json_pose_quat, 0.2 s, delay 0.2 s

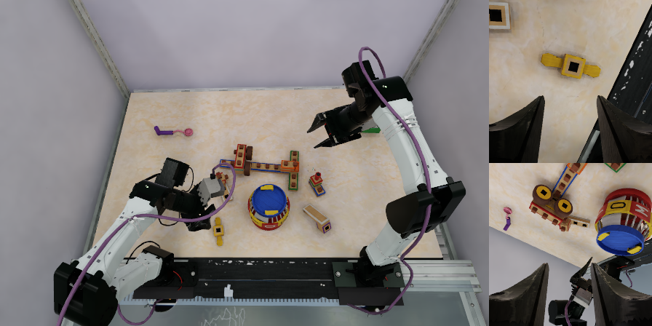R 321 -148 268, 22 32 -92, -88 -35 -33, 44. L 146 176 102, 9 -61 -79, -90 -39 20, 54. Camera -157 25 959, 50 4 -87, 1 -100 -4
{"right": {"position": [0.321, -0.148, 0.268], "rotation": [0.197, -0.820, 0.537, -0.002], "gripper": 0.044}, "left": {"position": [0.146, 0.176, 0.102], "rotation": [0.250, 0.808, -0.492, 0.208], "gripper": 0.054}}

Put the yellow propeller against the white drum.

{"right": {"gripper": 0.045}, "left": {"position": [0.134, 0.168, 0.061], "rotation": [0.245, 0.691, -0.612, 0.297]}}
